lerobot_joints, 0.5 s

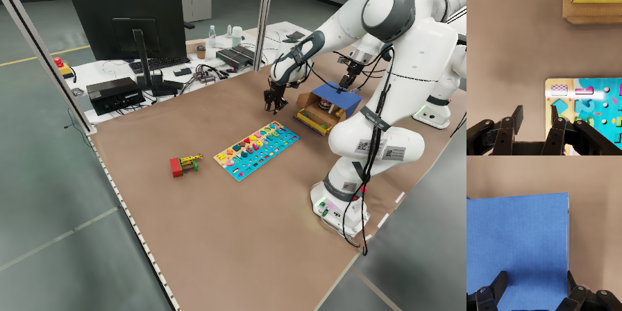R joints 43 11 5 -132 17 152 31, 366 -85 117, -1 23 -97, 4 -97 -23, 80. L joints -46 15 28 -132 -11 145 78, 498 364 84, -1 0 -100, -100 -4 1, 43. Camera -58 1153 752, 48 -46 -75, -63 -77 8
{"right_j1.pos": 43.4, "right_j2.pos": 10.9, "right_j3.pos": 5.1, "right_j4.pos": -131.6, "right_j5.pos": 16.9, "right_j6.pos": 152.2, "right_j7.pos": 31.0, "right_grip.pos": 91, "left_j1.pos": -46.4, "left_j2.pos": 14.8, "left_j3.pos": 27.5, "left_j4.pos": -132.3, "left_j5.pos": -11.5, "left_j6.pos": 145.0, "left_j7.pos": 78.2, "left_grip.pos": 49}

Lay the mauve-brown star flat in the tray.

{"right_j1.pos": 43.4, "right_j2.pos": 11.4, "right_j3.pos": 5.1, "right_j4.pos": -131.5, "right_j5.pos": 17.0, "right_j6.pos": 152.4, "right_j7.pos": 30.8, "right_grip.pos": 91, "left_j1.pos": -39.4, "left_j2.pos": 7.6, "left_j3.pos": 34.1, "left_j4.pos": -141.1, "left_j5.pos": -7.3, "left_j6.pos": 147.5, "left_j7.pos": 89.3, "left_grip.pos": 48}
